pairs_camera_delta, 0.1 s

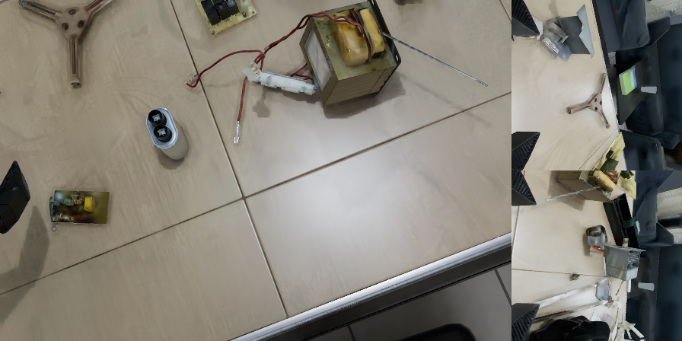R 325 -114 797, -30 -54 79, 85 -52 -3, 103. L -330 -10 877, 13 -66 74, 98 -2 -18, 103. Camera 901, -16 -22 -96

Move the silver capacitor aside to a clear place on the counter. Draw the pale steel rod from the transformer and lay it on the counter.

R: position x=-4 y=-1 z=-3 rotation rx=-0.2 ry=-0.2 rz=-0.8 grip=-40 | L: position x=+6 y=-1 z=-1 rotation rx=-0.2 ry=+0.2 rz=+2.4 grip=-22
